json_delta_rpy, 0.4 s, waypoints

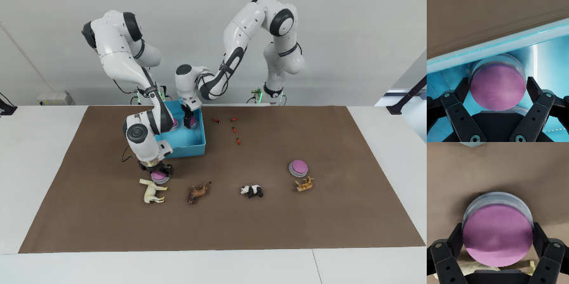R 611 -251 18, -7 2 -100, 20 98 1, 79. L 287 -123 20, 0 0 -100, 99 -16 0, 88. Camera 1052 -27 891, -58 3 -81, 2 100 2

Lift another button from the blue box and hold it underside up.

{"right": {"position": {"x": -2.0, "y": 0.0, "z": -0.9}, "rotation": {"roll": 0.1, "pitch": -0.2, "yaw": 0.1}, "grip": 1.00}, "left": {"position": {"x": 0.3, "y": -1.1, "z": -0.3}, "rotation": {"roll": 0.0, "pitch": 0.0, "yaw": -0.2}, "grip": 0.52}}
